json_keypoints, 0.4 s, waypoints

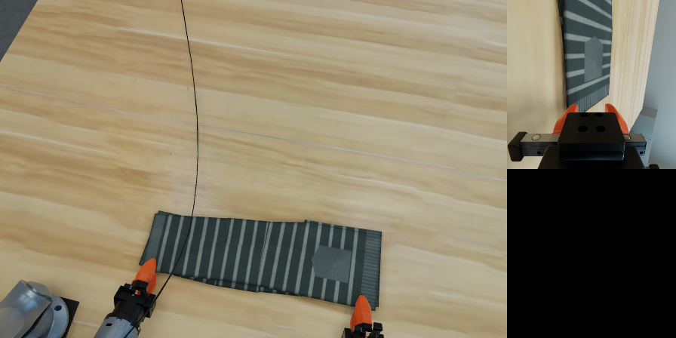R 144 -190 56, 85 3 -53, 53 2 85, 36. L 132 219 55, 85 -4 -53, 53 -3 85, 36. Camera 28 -7 918, 38 8 -92, 20 -98 0
{"right": {"points": [42.8, -193.3, 120.0, 129.3, -190.2, 32.4, 159.1, -189.2, 79.6]}, "left": {"points": [30.4, 223.6, 118.5, 146.9, 218.1, 78.6, 117.2, 219.7, 31.1]}}

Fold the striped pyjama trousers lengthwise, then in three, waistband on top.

{"right": {"points": [33.6, -195.0, 143.4, 117.7, -191.0, 51.7, 152.6, -189.8, 107.2]}, "left": {"points": [26.2, 223.9, 127.6, 145.2, 218.2, 91.7, 110.5, 219.8, 36.2]}}
